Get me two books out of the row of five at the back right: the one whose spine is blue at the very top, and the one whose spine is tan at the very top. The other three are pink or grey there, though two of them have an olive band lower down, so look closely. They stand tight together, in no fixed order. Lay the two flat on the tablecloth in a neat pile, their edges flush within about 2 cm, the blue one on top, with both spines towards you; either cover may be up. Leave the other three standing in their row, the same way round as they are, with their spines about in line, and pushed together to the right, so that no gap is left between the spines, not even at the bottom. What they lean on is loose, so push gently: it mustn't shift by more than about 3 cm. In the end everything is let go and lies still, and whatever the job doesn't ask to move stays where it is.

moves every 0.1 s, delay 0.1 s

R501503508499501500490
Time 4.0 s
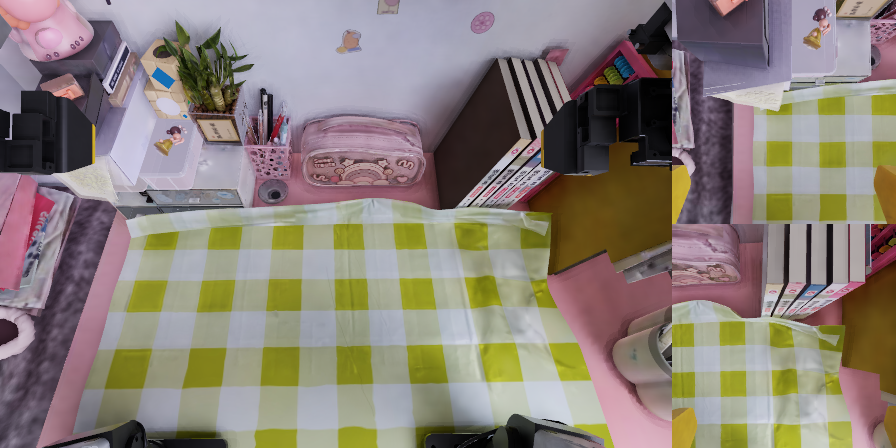C560 R566566307500589545600501498094 L429564307497588547600502502094

R501506517499502499490
R500512530497503499476
R498515539496503499481
R496516543495503499472
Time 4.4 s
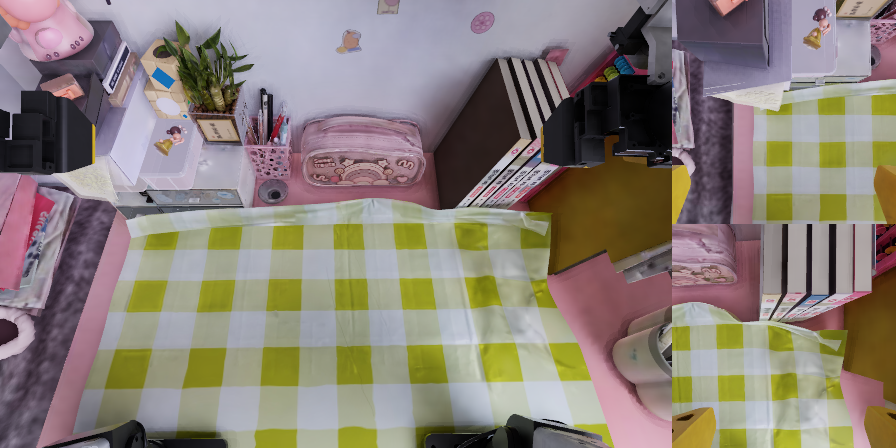C560 R566571313500591541600501498070 L429564307497588547600502502094

R496513544496503498480
R495510543497503498473
R495509542498502498482
R496505534500502499486
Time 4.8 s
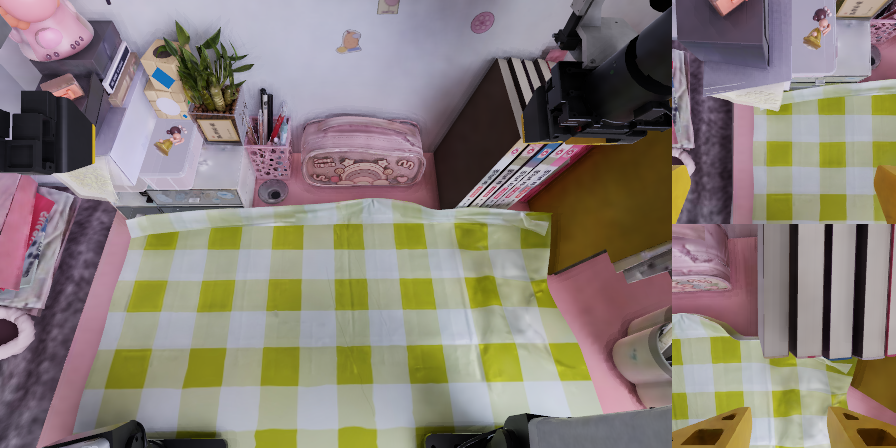C560 R565579326501595531600500498033 L429564307497588547600502502094

R496501527501501499493
R497494517503501499500
R498491511504501499500
R498491507504501499500
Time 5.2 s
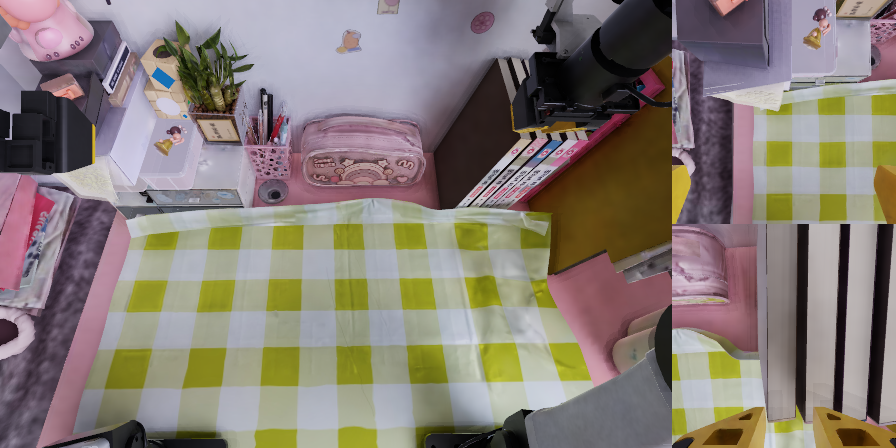C560 R564582333501596528600500497023 L429564307497588547600502502094

R498492506503501500500
R498492506503501500500
R498492506503501500500
R498495504
R499498503
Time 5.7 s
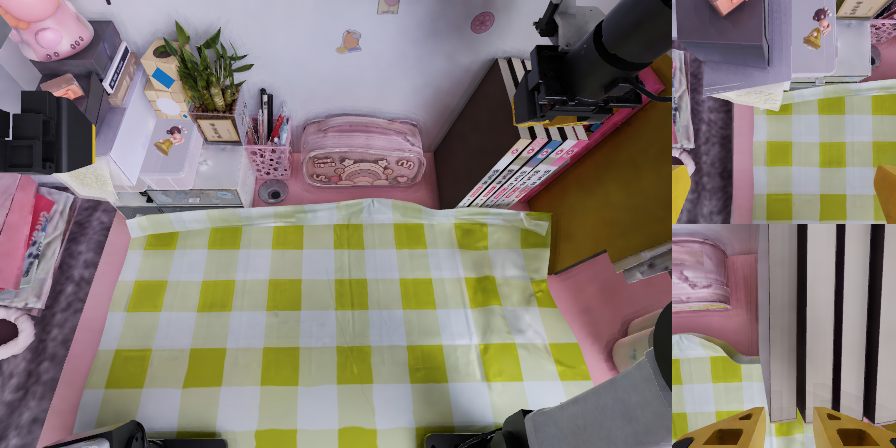C560 R564581334501595530600500497023 L429564307497588547600502502094

hold
hold
hold
hold
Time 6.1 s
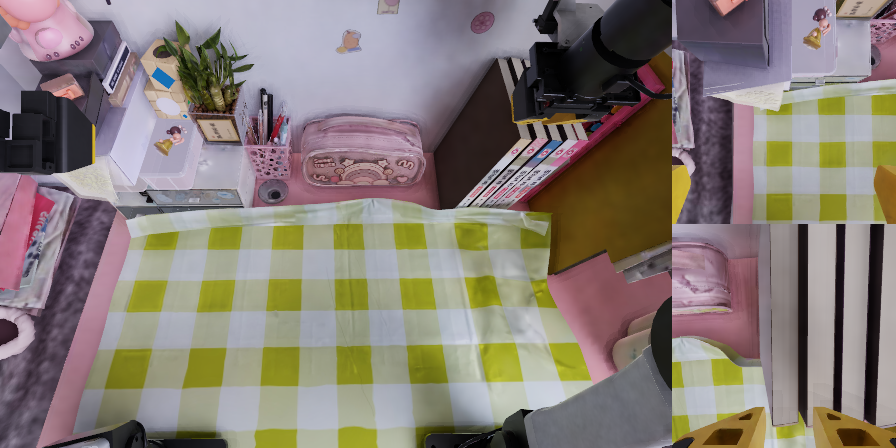C560 R564580334502595531600500496023 L429564307497588547600502502094

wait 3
R498506509500500500478
R497512518500501500478
R497516518500501500495
R499517512
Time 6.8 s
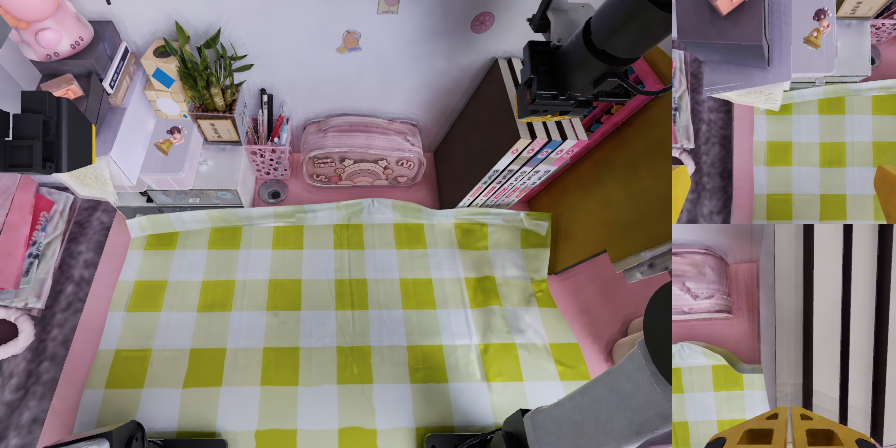C560 R563582338502595531600500496000 L429564307497588547600502502094

R501515504
R501518499
R497517495
R494517495497501500500
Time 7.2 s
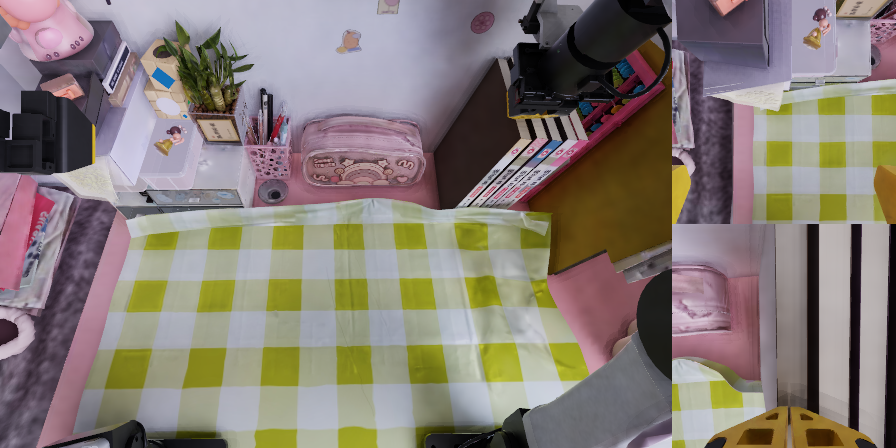C560 R563585341502594534600499496000 L429564307497588547600502502094

R488516495496500500500
R482515495495500501500
R477515495495500502500
R475514495495500502500
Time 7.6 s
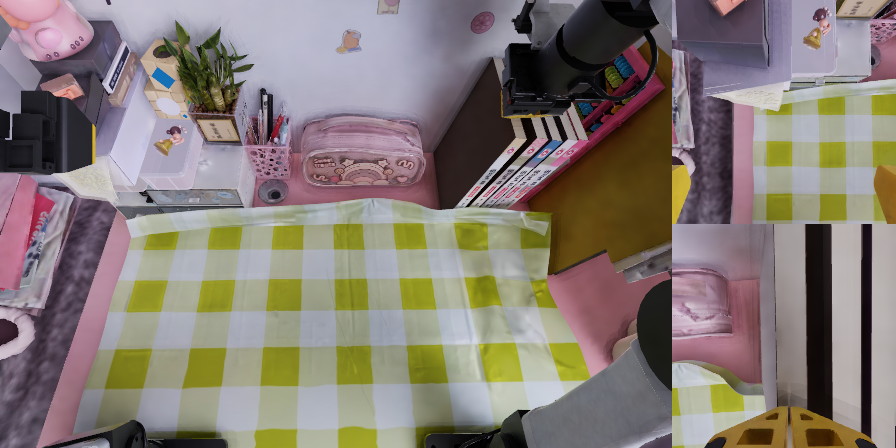C560 R560584341504593535600497495000 L429564307497588547600502502094

R480513495495500502500
R486512495495501501500
R494506495495501501500
R498500496495501501500
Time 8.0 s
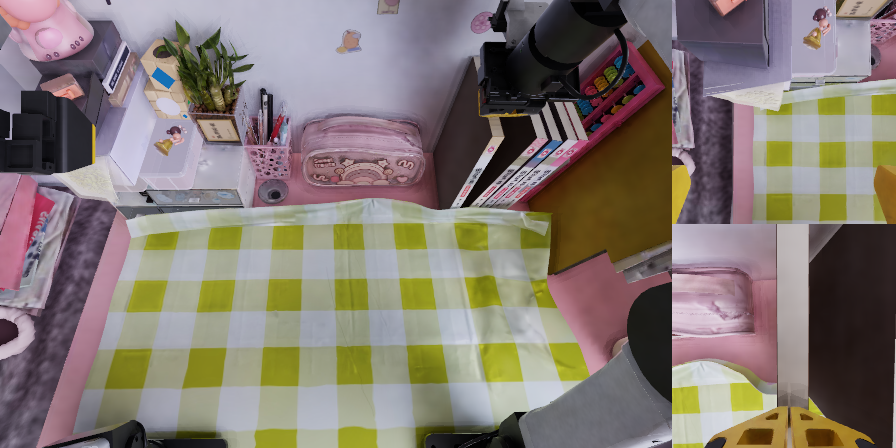C560 R553584341502594535600499496000 L429564307497588547600502502094

R501493497496501500500
R501487500
R501487500
R500492498
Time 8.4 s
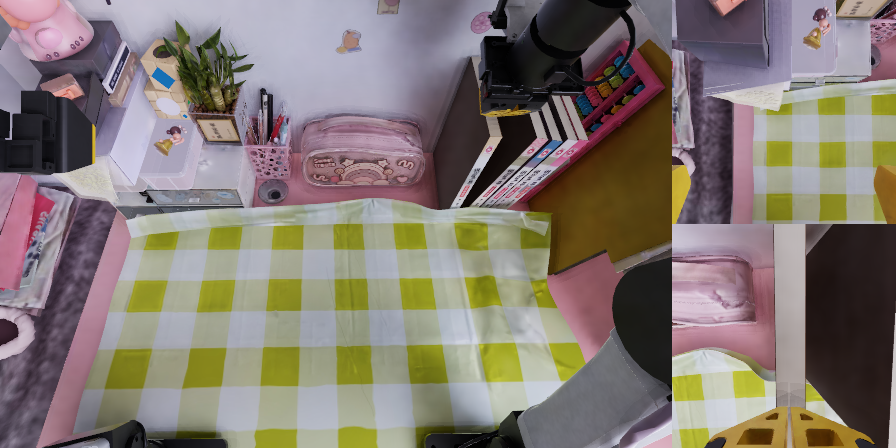C560 R553581340502595531600499496000 L429564307497588547600502502094

R500498496500501500520
R500500494499501500520
R501500494499500500529
R501499495500500500517
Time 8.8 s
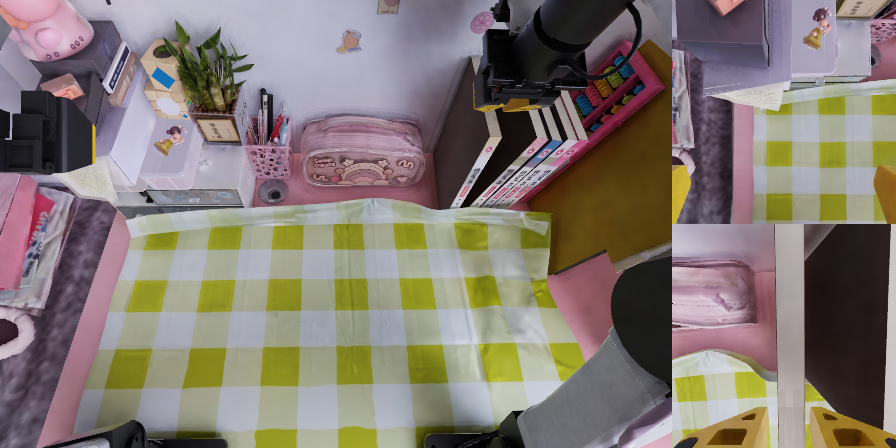C560 R553581340502595531600499495024 L429564307497588547600502502094

R501499495500500500508
R501499495
R501499495
R501499495
R501499495
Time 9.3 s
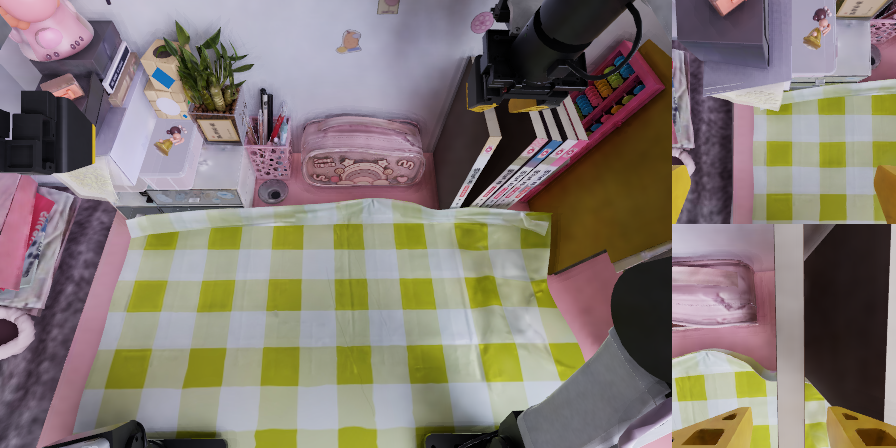C560 R553581340502595531600499495036 L429564307497588547600502502094

R501499496
R501498497
R501497498
R501498500
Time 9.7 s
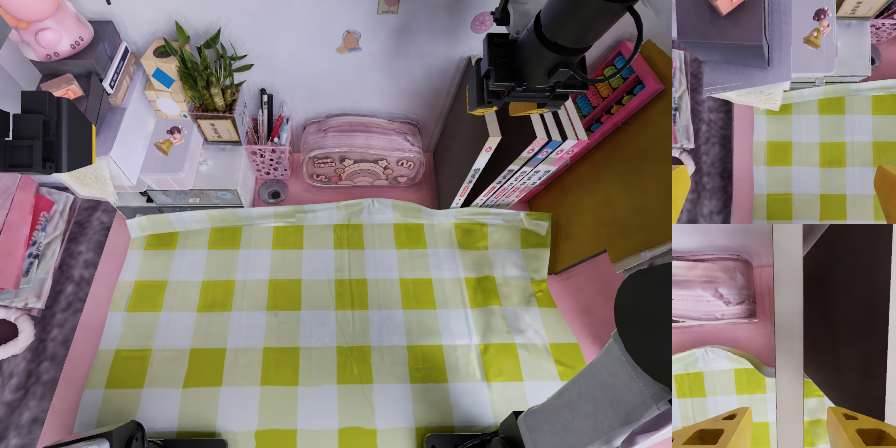C560 R553581339502595531600499495036 L429564307497588547600502502094

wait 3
R500505506
R500510512
R500516518
R500524522
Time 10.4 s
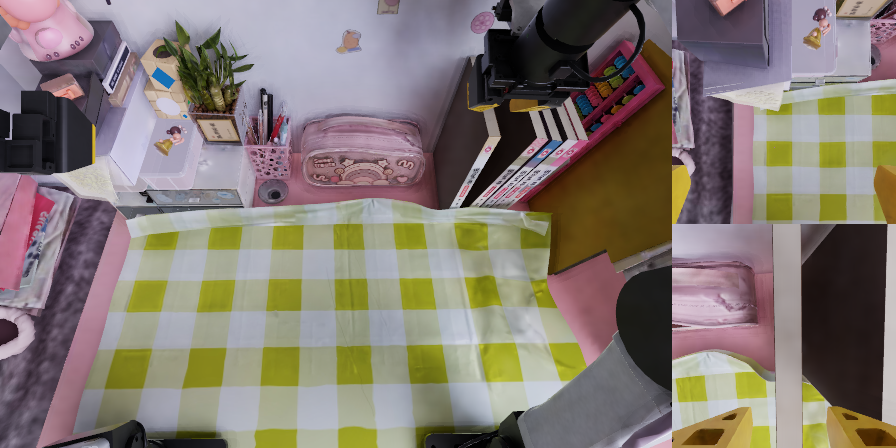C560 R553580340502594533600499495036 L429564307497588547600502502094

R500534519496500500500
R500540514495500500500
R500537507495500500500
R500532504496499500500
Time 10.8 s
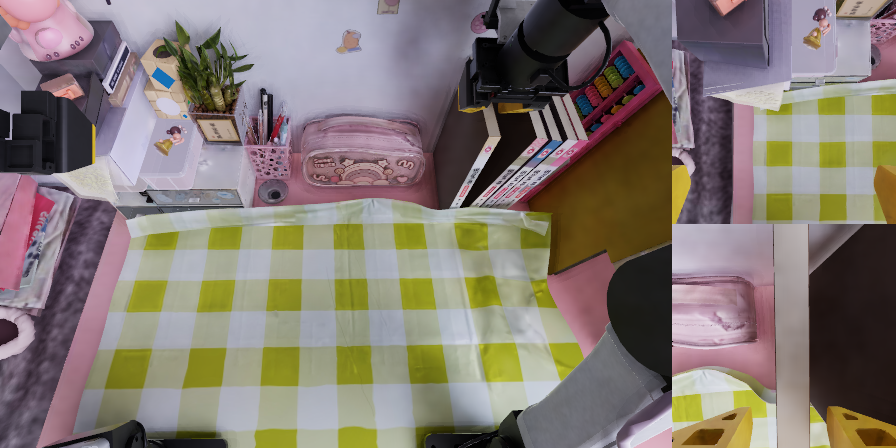C560 R552587345502594534600499495036 L429564307497588547600502502094

R500522502497499500494
R500514501497500500494
R500507502
R500505503
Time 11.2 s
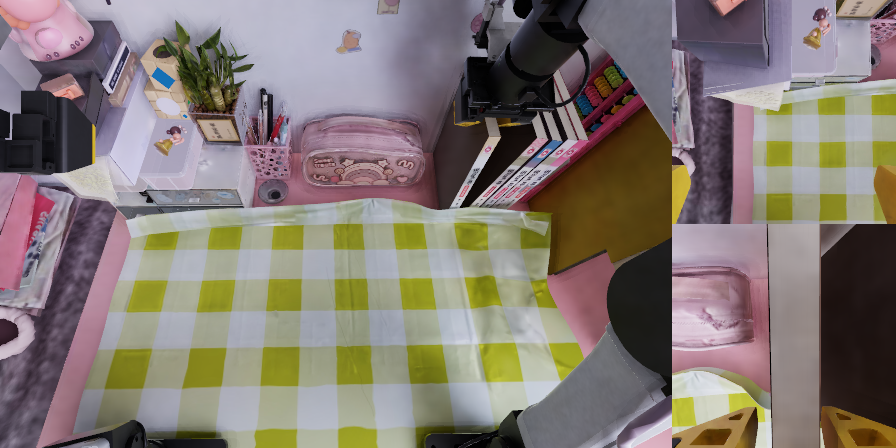C560 R552592345502595532600499495031 L429564307497588547600502502094

R500505503
R500506503
R500505503499499500477
R500505503499499500477
R500505502499500500490
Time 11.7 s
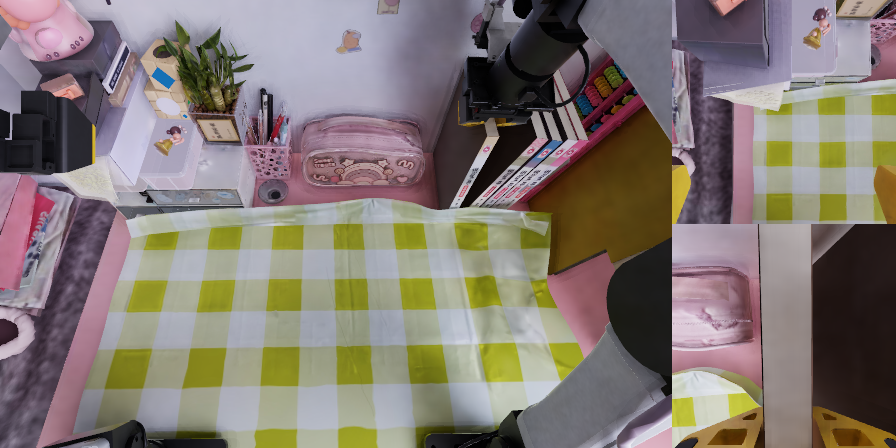C560 R552592345503595532600499495019 L429564307497588547600502502094

R500505502499500500490
R500505502499500500490
R500504502
R500504502
R500504502
R500504502
R500504502
R500504502
R500504502
R500504502
R500496493495500500490
R501488483490500500490
R501466485494500500490
R500444491501500500490
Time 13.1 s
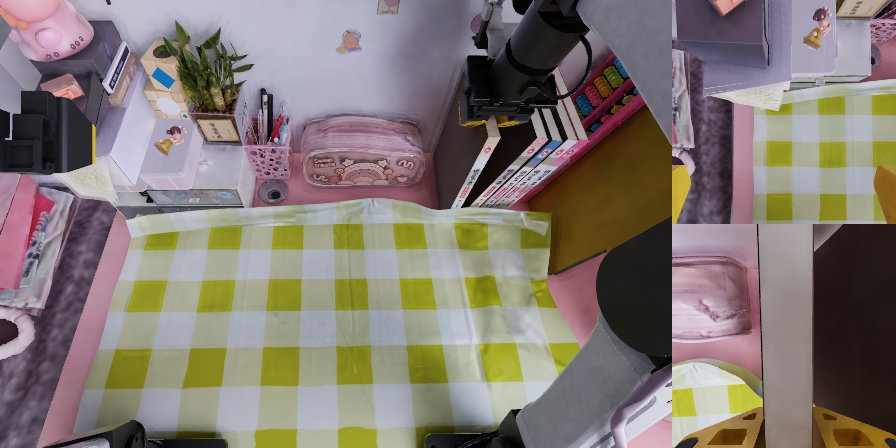C560 R553591343503597523600498495019 L429564307497588547600502502094

R499443482511500501490
R497448471520501501490
R496461438514501501490
R496466414508501502490
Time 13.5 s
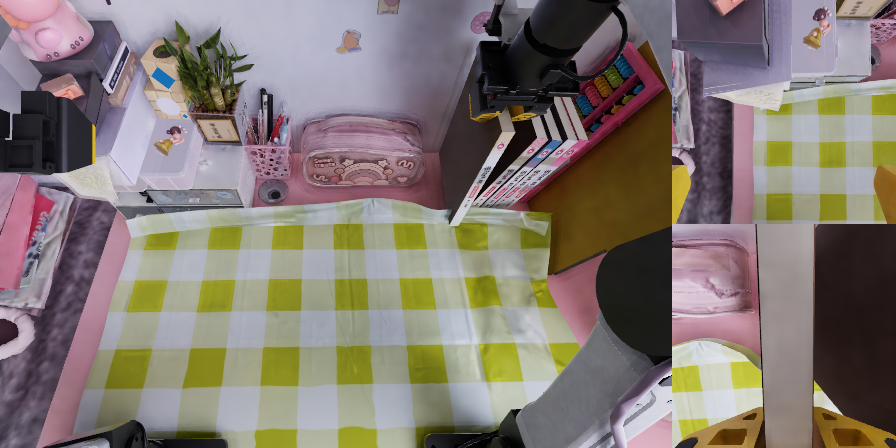C560 R553584336503597523600498495019 L429564307497588547600502502094

R487470413508500507490
R480477417508499513490
R467482435508498525490
R455485452507497536490
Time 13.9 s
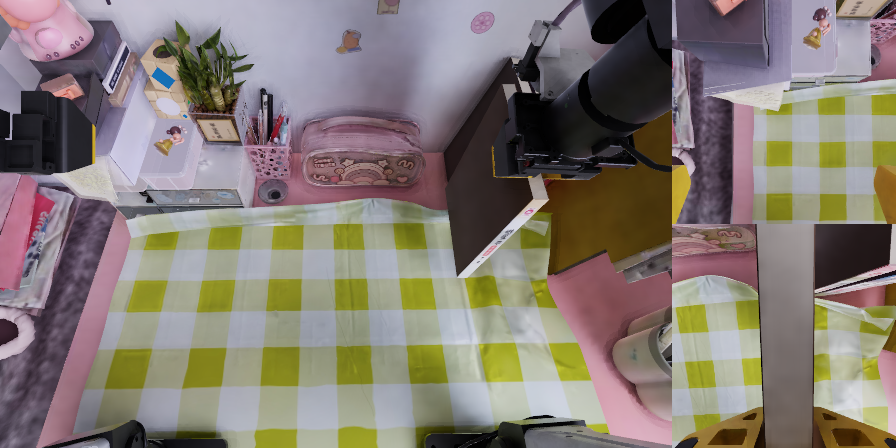C560 R551579309498596526600503496019 L429564307497588547600502502094

R451487470507498541490
R451487480507498543490
R453485484507500543490
R451483485507501544490
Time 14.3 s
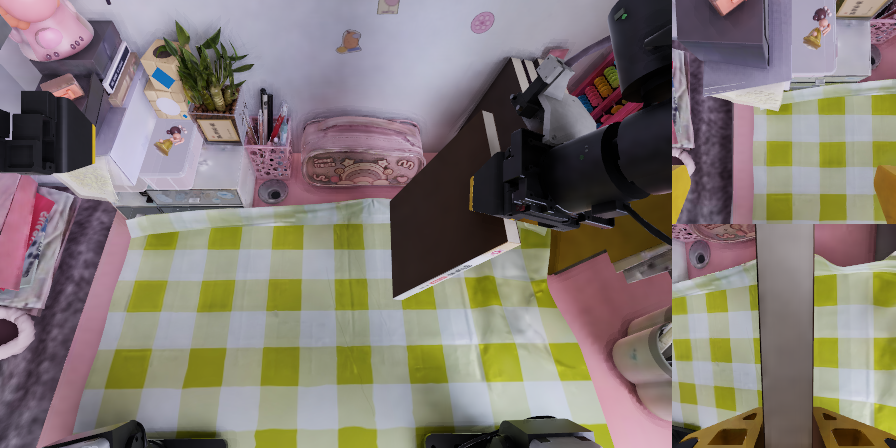C560 R539580301466589530593536497019 L429564307497588547600502502094

R445483487507502545490
R440484487506503546490
R431488483503502545490
R423492477500500544490
